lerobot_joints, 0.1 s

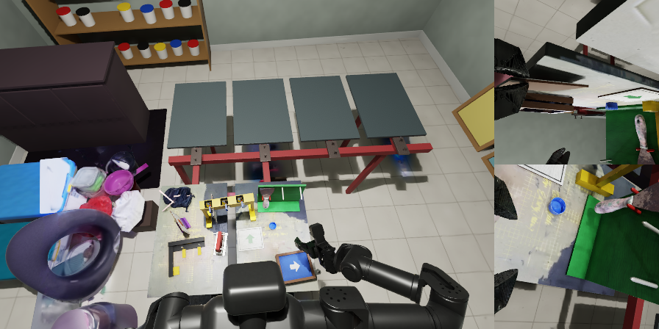R joints -42 -96 83 -144 -88 14 -36, 311 -263 162, 55 17 -82, 29 -96 -1, 63. L joints 21 48 -79 -98 103 -35 -37, 60 30 24, 62 -74 -27, 17 -20 96, 8. Camera 66 -2 1351, 48 0 -88, -4 -100 -2
{"right_j1.pos": -42.5, "right_j2.pos": -95.6, "right_j3.pos": 83.0, "right_j4.pos": -143.9, "right_j5.pos": -87.7, "right_j6.pos": 14.2, "right_j7.pos": -36.3, "right_grip.pos": 67, "left_j1.pos": 20.6, "left_j2.pos": 48.3, "left_j3.pos": -78.9, "left_j4.pos": -97.6, "left_j5.pos": 103.1, "left_j6.pos": -34.5, "left_j7.pos": -36.7, "left_grip.pos": 8}

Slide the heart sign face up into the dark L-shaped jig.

{"right_j1.pos": -42.5, "right_j2.pos": -95.6, "right_j3.pos": 83.0, "right_j4.pos": -143.9, "right_j5.pos": -87.7, "right_j6.pos": 14.2, "right_j7.pos": -36.3, "right_grip.pos": 66, "left_j1.pos": 22.3, "left_j2.pos": 52.6, "left_j3.pos": -79.7, "left_j4.pos": -105.1, "left_j5.pos": 100.6, "left_j6.pos": -37.0, "left_j7.pos": -33.2, "left_grip.pos": 0}
